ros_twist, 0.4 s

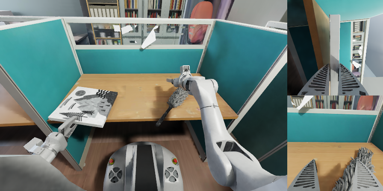R 511 -233 125, 89 -1 -45, 0 -100 3, 119. L 195 387 44, 98 -19 -6, 5 -9 100, 26. Base. Camera -230 25 561, 78 -2 -62, -1 -100 2

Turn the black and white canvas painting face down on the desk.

right_twist: {linear: {x: 0.000, y: 0.000, z: 0.000}, angular: {x: 0.00, y: 0.00, z: 0.00}}
right_gripper: {position: 0.119}
left_twist: {linear: {x: 0.046, y: -0.040, z: 0.185}, angular: {x: 0.92, y: -0.17, z: -0.05}}
left_gripper: {position: 0.000}
cmd_vel: {linear: {x: 0.000, y: 0.000}, angular: {z: 0.000}}
